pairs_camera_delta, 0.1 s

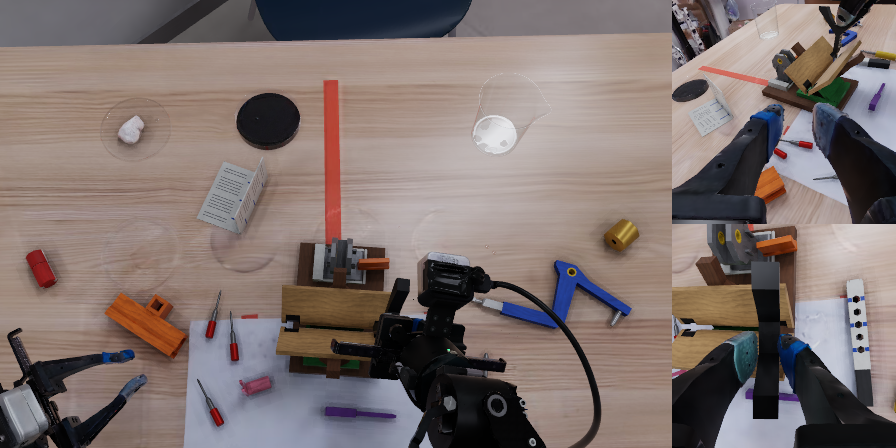R 61 103 708, -21 -20 96, 96 15 25, 13. L -192 137 655, 86 -44 27, 49 86 -15, 18. Camera 814, 0 -33 -94

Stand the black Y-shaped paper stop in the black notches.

R: position x=-1 y=+1 z=+4 rotation rx=+0.0 ry=-0.2 rz=+0.3 grip=-13 | L: position x=+0 y=+0 z=+0 grip=+1
